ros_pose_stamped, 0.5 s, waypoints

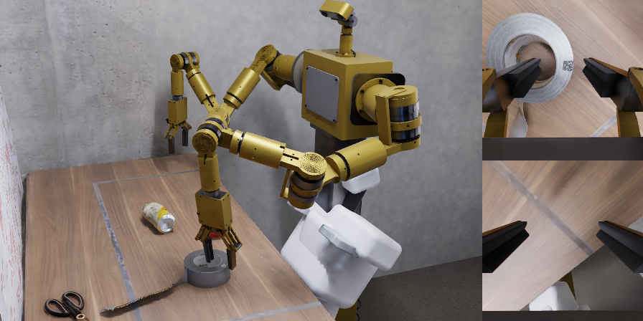R 430 -482 93, 1 -3 -100, -72 -70 1, 91. L 525 386 61, -13 -11 -99, -64 77 0, 60. Camera 933 1681 856, -32 -88 -34, -94 34 0
right_pose: {position: {x: 0.4299, y: -0.4820, z: 0.0927}, orientation: {x: 0.921, y: -0.389, z: 0.010, w: 0.011}}
right_gripper: {position: 0.0910}
left_pose: {position: {x: 0.5250, y: 0.3859, z: 0.0612}, orientation: {x: 0.338, y: -0.937, z: 0.028, w: 0.080}}
left_gripper: {position: 0.0604}

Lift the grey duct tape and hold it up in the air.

right_pose: {position: {x: 0.4278, y: -0.4820, z: 0.0914}, orientation: {x: 0.921, y: -0.389, z: 0.010, w: 0.012}}
left_pose: {position: {x: 0.5197, y: 0.3851, z: 0.0372}, orientation: {x: 0.337, y: -0.937, z: 0.031, w: 0.086}}
left_gripper: {position: 0.0620}
